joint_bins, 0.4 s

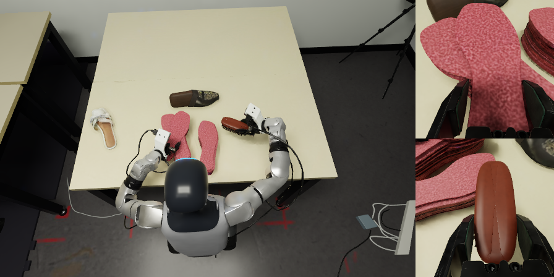R joints -68 -68 44 40 49 14 73, 367 -194 145, 38 72 -58, 88 -47 -1, 43. L joints -35 48 -10 -27 -62 58 14, 346 96 87, 77 -41 -49, -48 -88 -3, 58. Camera -139 -43 1031, 46 -1 -89, -5 -100 -1

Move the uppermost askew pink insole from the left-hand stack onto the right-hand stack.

128 128 128 128 128 128 128 0 108 99 131 111 95 161 190 141
